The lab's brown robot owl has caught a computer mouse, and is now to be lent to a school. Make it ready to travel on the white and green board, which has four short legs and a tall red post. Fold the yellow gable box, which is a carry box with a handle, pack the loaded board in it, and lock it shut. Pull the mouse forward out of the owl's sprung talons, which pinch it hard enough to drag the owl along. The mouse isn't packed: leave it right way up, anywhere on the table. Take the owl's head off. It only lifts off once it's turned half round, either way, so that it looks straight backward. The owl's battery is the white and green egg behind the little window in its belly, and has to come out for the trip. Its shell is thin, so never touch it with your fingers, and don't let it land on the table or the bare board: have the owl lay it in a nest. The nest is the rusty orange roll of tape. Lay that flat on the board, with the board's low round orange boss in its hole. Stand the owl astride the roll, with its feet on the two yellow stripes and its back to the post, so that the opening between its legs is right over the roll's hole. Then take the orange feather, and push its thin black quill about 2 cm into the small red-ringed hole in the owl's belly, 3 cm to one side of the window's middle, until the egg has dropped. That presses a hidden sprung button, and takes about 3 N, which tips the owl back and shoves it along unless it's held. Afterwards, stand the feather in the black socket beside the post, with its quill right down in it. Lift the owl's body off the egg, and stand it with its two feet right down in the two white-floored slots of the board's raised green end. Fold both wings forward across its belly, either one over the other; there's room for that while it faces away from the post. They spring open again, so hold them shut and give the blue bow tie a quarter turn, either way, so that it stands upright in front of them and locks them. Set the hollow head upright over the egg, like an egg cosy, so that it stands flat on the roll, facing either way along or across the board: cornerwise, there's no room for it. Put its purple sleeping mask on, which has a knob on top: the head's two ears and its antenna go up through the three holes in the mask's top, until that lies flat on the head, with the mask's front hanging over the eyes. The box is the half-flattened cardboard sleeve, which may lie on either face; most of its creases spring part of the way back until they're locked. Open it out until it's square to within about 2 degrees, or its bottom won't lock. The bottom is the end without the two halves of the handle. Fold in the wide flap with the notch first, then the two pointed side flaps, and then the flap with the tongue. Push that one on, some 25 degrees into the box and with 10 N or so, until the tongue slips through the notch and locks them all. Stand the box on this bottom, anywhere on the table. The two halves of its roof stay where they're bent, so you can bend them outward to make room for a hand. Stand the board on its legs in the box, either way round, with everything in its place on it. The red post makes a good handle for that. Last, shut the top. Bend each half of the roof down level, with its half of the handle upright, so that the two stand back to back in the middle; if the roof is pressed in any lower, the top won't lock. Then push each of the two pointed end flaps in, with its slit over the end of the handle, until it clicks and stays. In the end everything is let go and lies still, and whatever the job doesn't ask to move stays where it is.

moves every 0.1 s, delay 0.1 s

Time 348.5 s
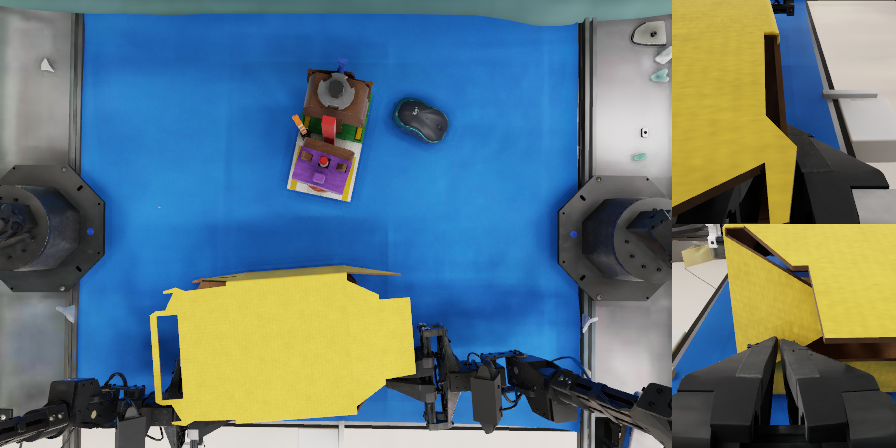C589 R521666191400506496496502600000 L469662185600507500500500400003

R505500501
R502500501
R501501502
hold
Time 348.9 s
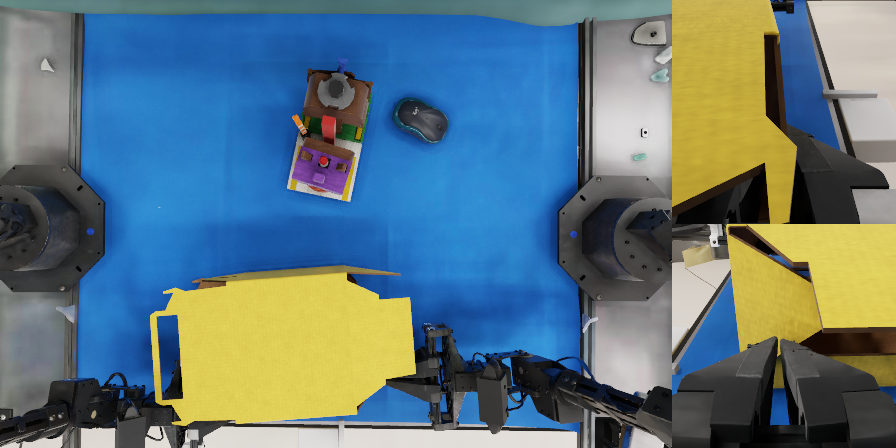C589 R523666192400506496497502600000 L469662185600507500500500400003

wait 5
R508509500
R516517500500498499500
R506508494
R491495490
R480492497
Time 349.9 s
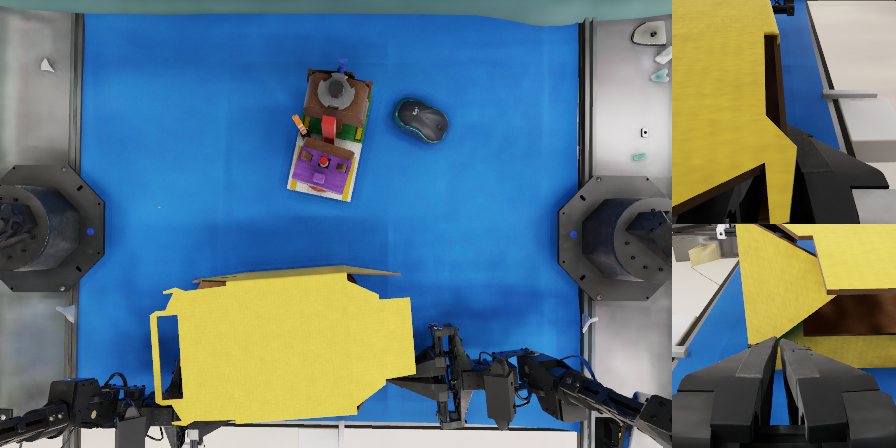C589 R526668190400506494495502600000 L469662185600507500500500400003

R475492504
R474496511
R474497512
R482497506
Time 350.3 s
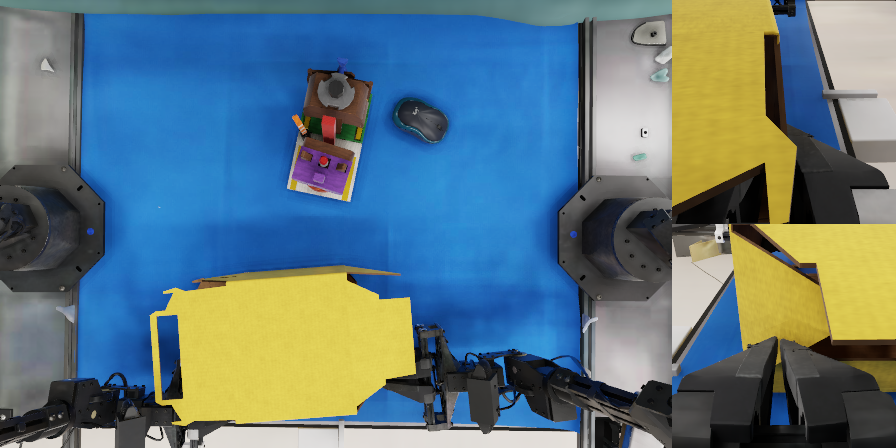C589 R520666191400507494494502600000 L469662185600507500500500400003

R495498504
R503498503
R506497504
R508498503
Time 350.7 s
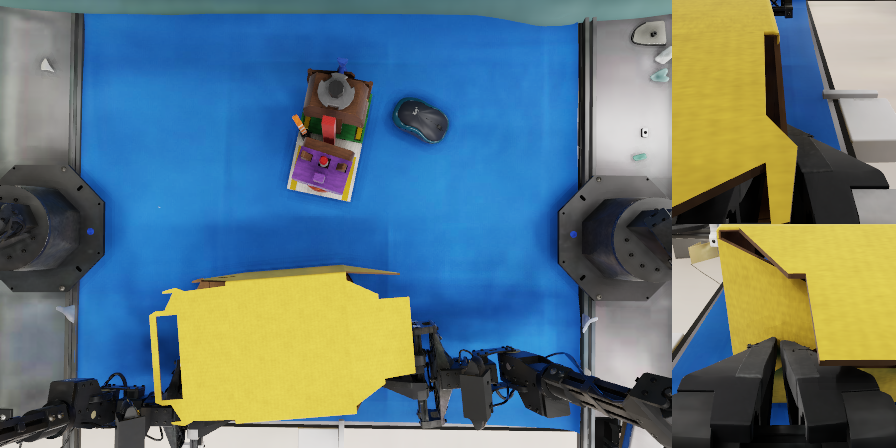C589 R518666192400507494494502600000 L469662185600507500500500400003

R508498501
R508498500
R508498501
R507498501
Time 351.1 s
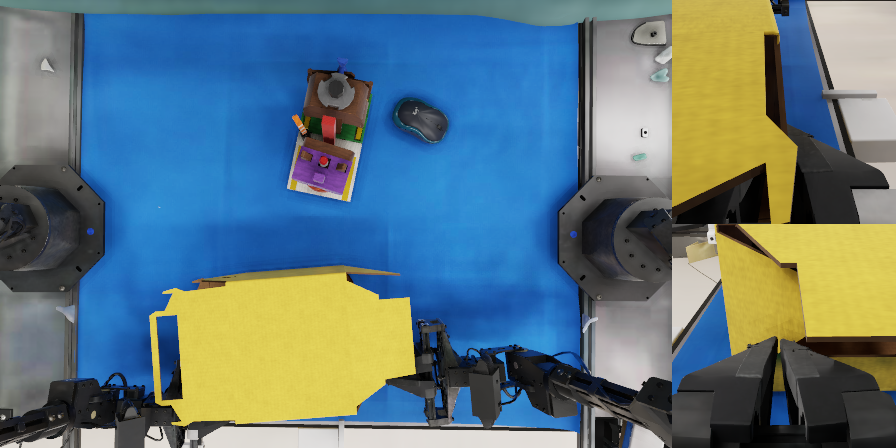C589 R521666193400507495495501600000 L469662184600507500500500400003

R504498501
R502499500
hold
hold
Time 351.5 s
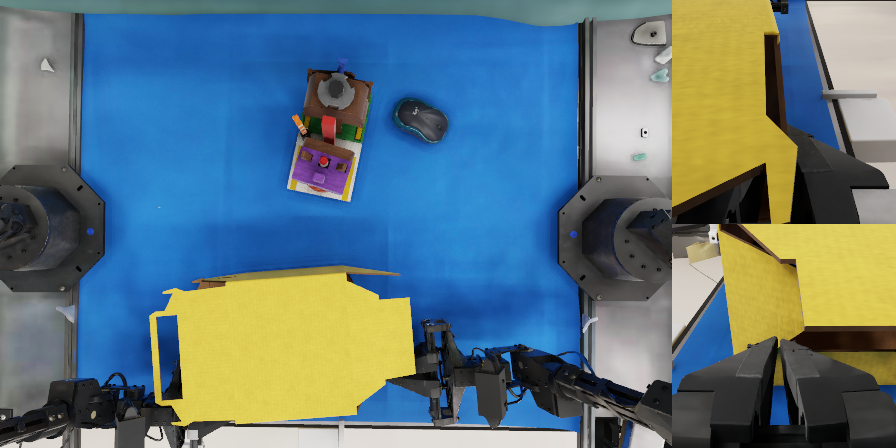C589 R523666193400507495495502600000 L469662184600507500500500400003

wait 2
R501501515
R502504530
R500504528
R499505534
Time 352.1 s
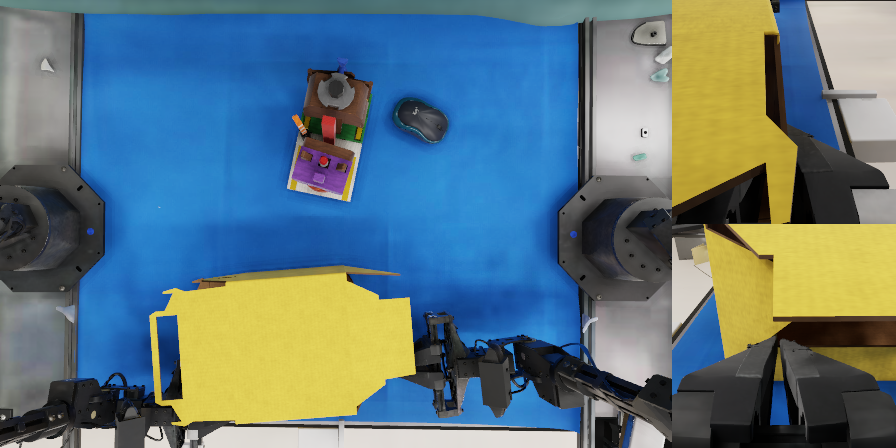C589 R524666197400506494494502600000 L469662184600507500500500400003

R501508537
R501508530
R500511535
R502512537
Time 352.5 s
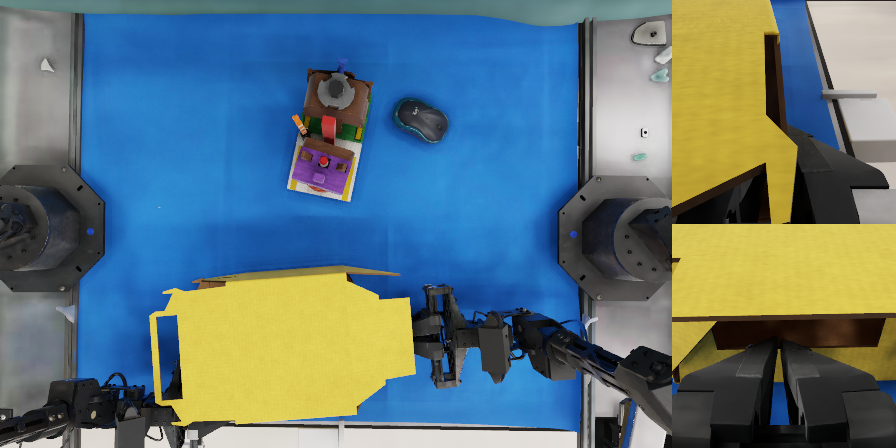C589 R524666207400504494494503600000 L469662184600507500500500400003

R502512531
R502512536
R504512536
R503511531
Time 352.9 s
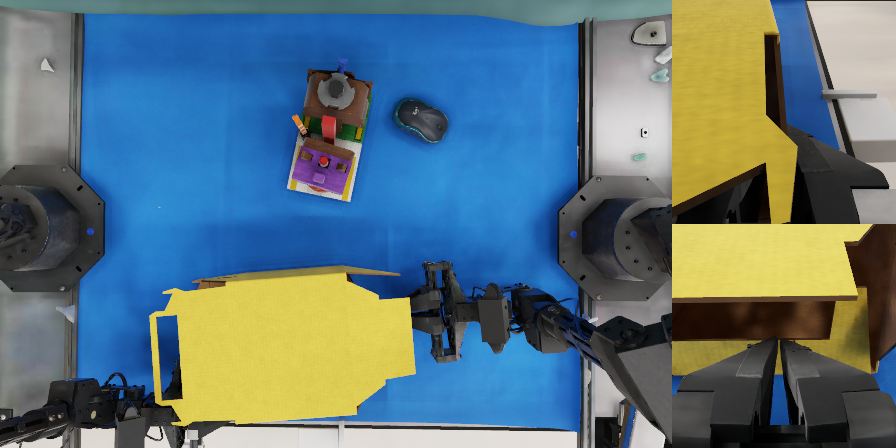C589 R524667217400504493493503600000 L469662184600507500500500400003

R502510535
R502511536
R501510532
R496504534501502498500
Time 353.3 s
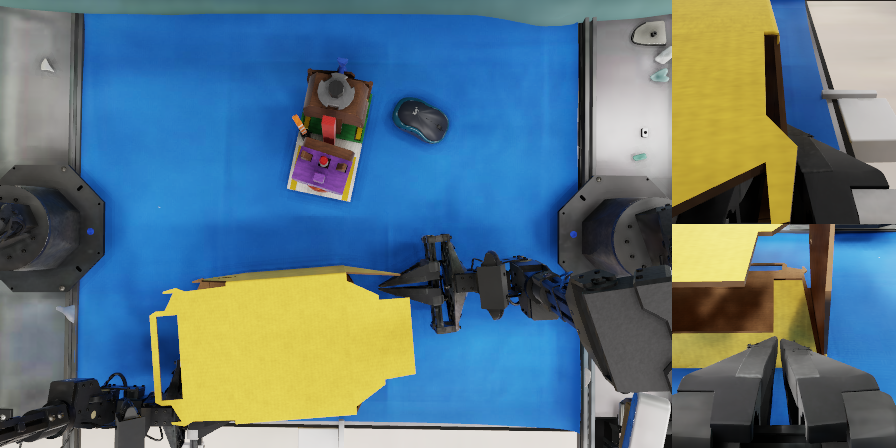C589 R524668228400504494494503600000 L469662184600507500500500400003

R493500530
R488495519
R484491505
R487493484
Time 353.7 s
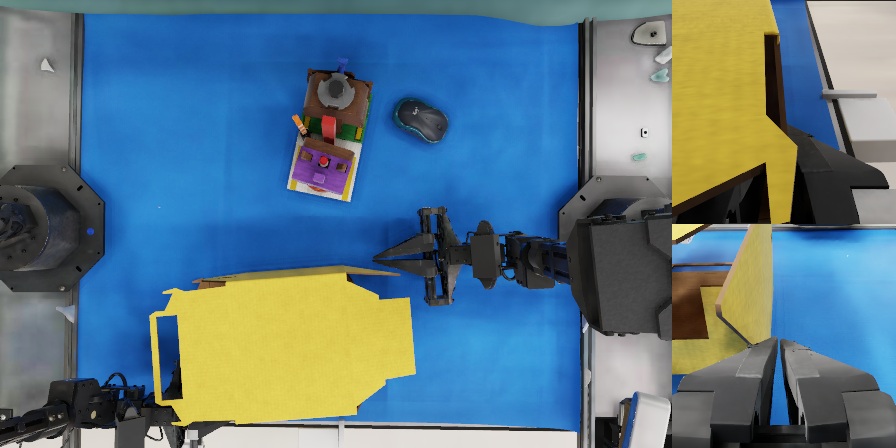C589 R521667237400506495496503600000 L469662184600507500500500400003

R491497478
R490500476
R488501477
R483501481
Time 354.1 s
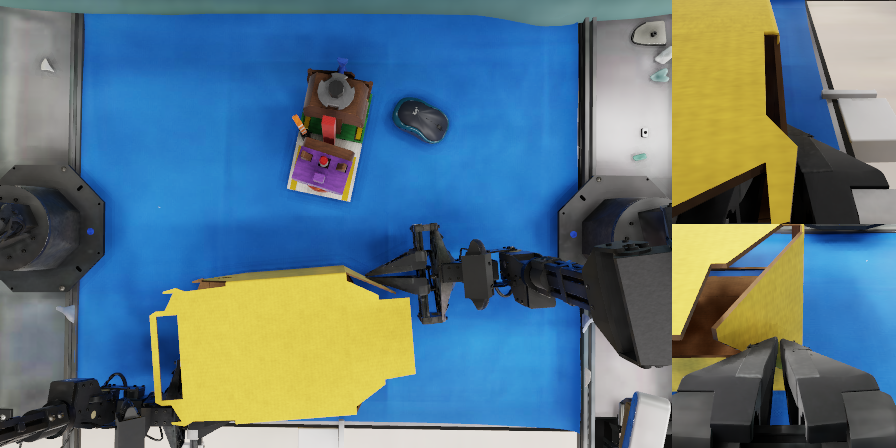C589 R518666229400506494494502600000 L469662184600507500500500400003

R481500485
R484500491
R496500496
R505500499
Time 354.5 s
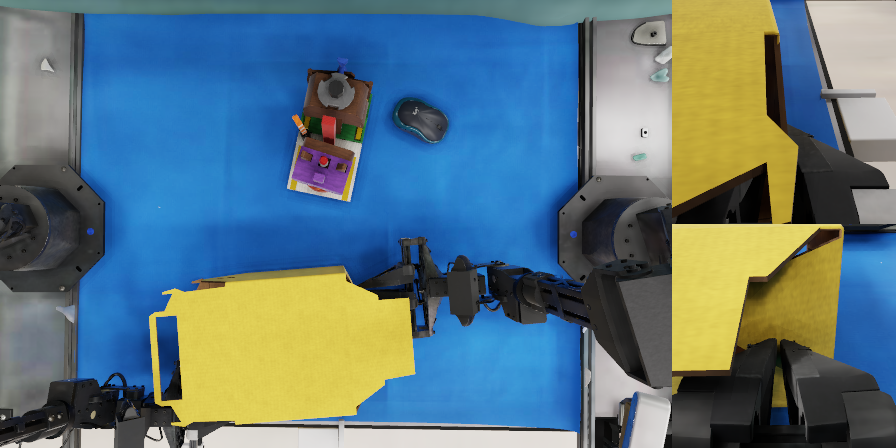C589 R514666225400507495495503600000 L469662184600507500500500400003

R509500500
R510501501
R509501502
R508500501
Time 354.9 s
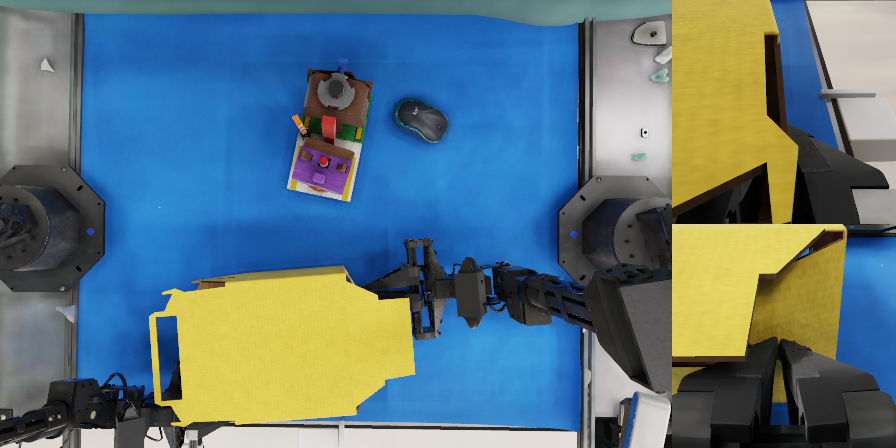C589 R516666225400506494494502600000 L469662184600507500500500400003

R509501501
R509502502
R506502501
R503502501
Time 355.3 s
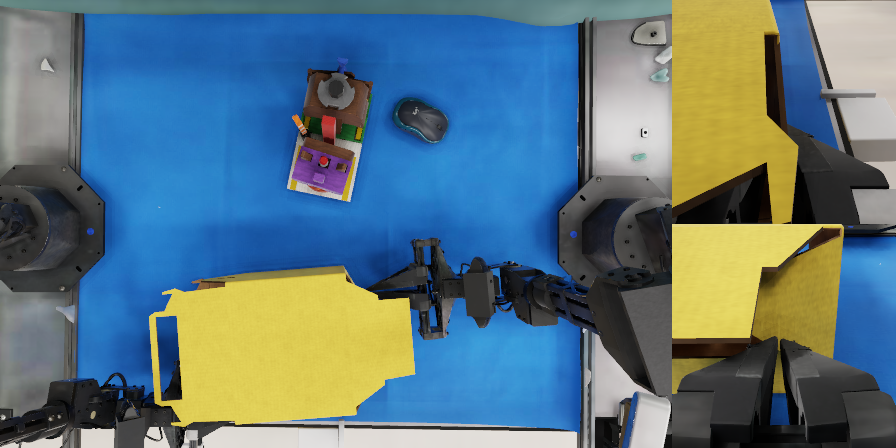C589 R519665225400505494494502600000 L469662184600507500500500400003

R501502501
R501503501
R501502501
R500502501
R501502501
R501503501
R501503501
R500502501
R501503501
R501503501
R501503501
R501502501
R511502491
R522502480
R525503474
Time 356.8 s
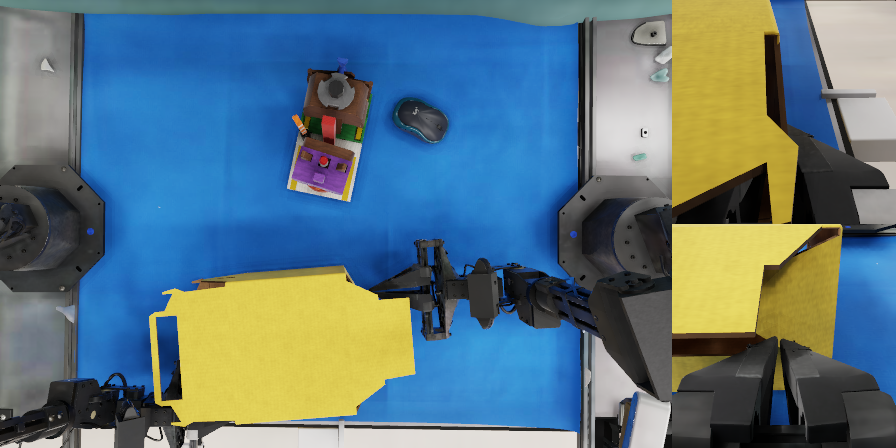C589 R521665223400505495495502600000 L469662184600507500500500400003

R527503473
R528503476
R527504479
R528501477501501498500
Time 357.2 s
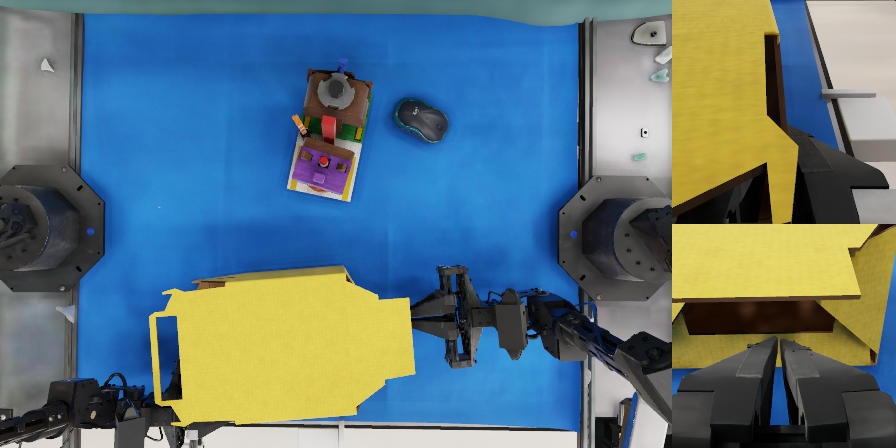C589 R530665213400505494494503600000 L469662184600507500500500400003

R528499479502501496500
R524498481501501496500
R515486490502501490500
R507475499503501483500
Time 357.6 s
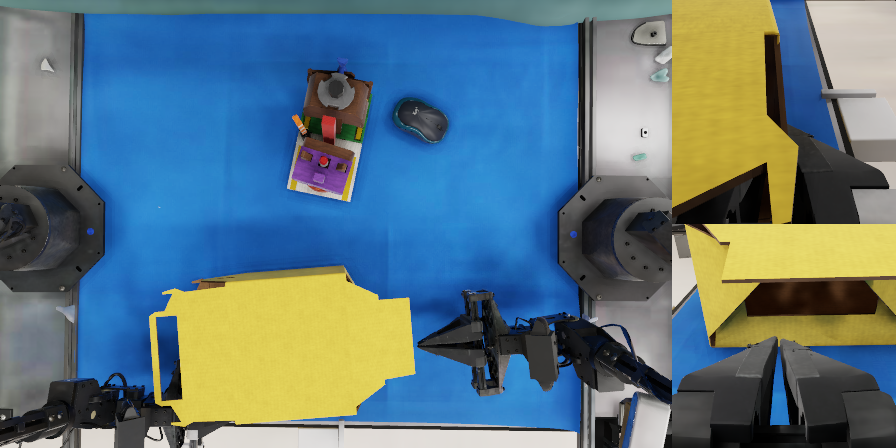C589 R539663204401508493493503600000 L469662184600507500500500400003

R503466502502501479500
R502466502501501478500
R499468503501501477500
R496468501500500478500
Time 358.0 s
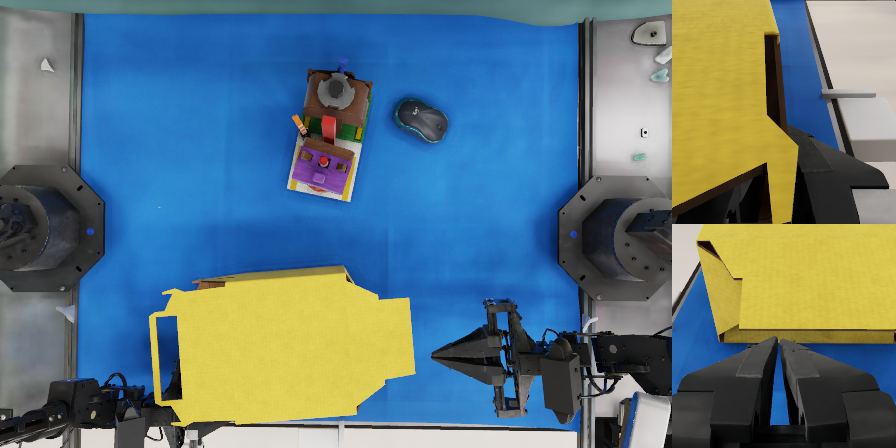C589 R542650204405531494494500600000 L469662184600507500500500400003

R487483498498500485500
R481498496497501493500
R477509496499501497500
R476512495
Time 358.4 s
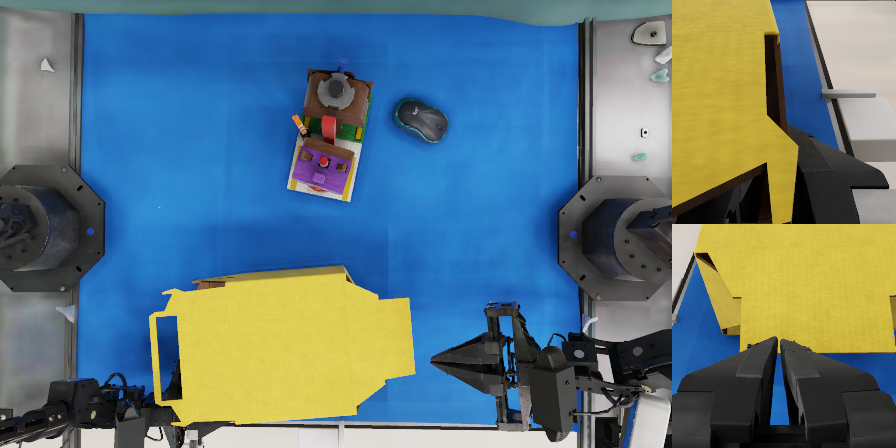C589 R539644204411546494494502600000 L469662184600507500500500400003

R477514495
R478515496
R484517497
R489517498
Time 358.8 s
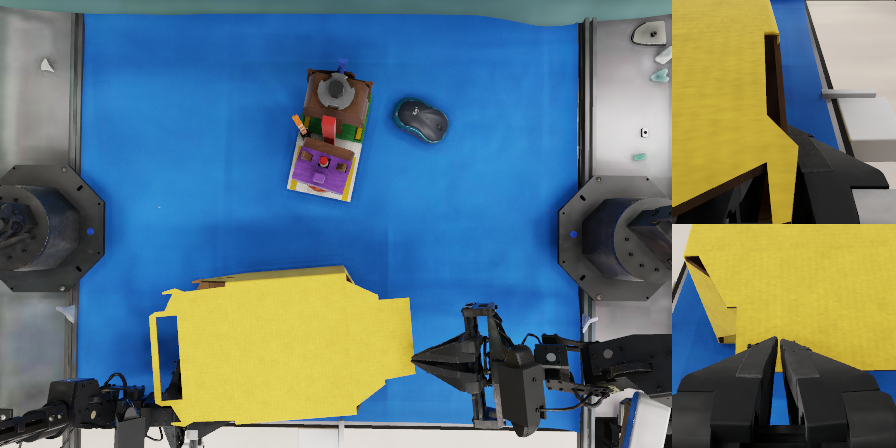C589 R533649203412546494494503600000 L469662184600507500500500400003

R491518498502500502500
R491518499501500504500
R491519500502500505500
R492520500502499504500
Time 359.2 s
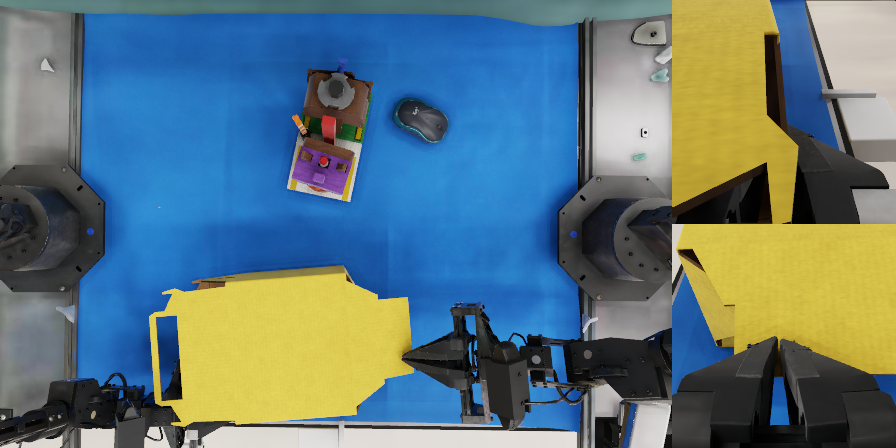C589 R531653203410543494495504600000 L469662184600507500500500400003

R491521500502499504500
R490520501502500504500
R488521502502500505500
R485521501502500505500
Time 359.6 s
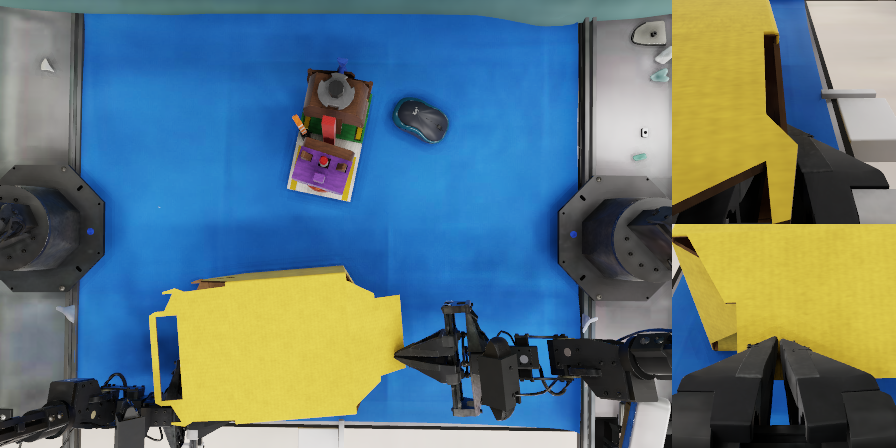C589 R529659202407537493494504600000 L469662184600507500500500400003

R482519501501500505500
R481517500501501505500
R479515501501501506500
R478513500500501506500
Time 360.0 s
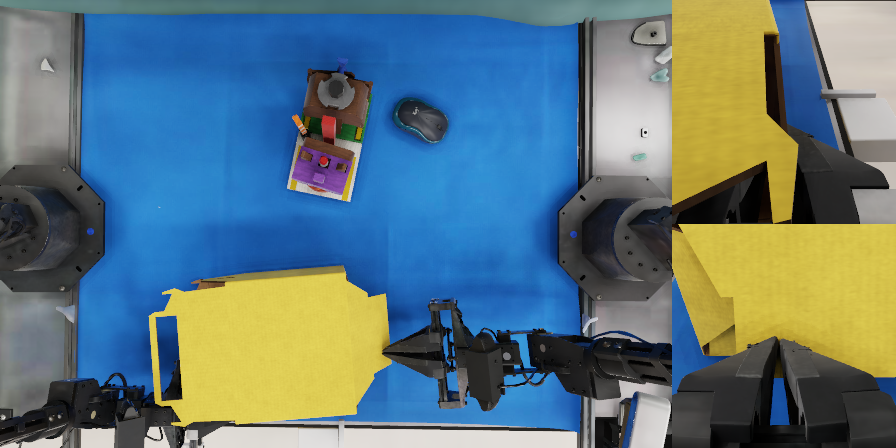C589 R525664202405531493493503600000 L469662184600507500500500400003

R477511501500501506500
R476510501500501506500
R475508502500501507500
R475505503500500507500
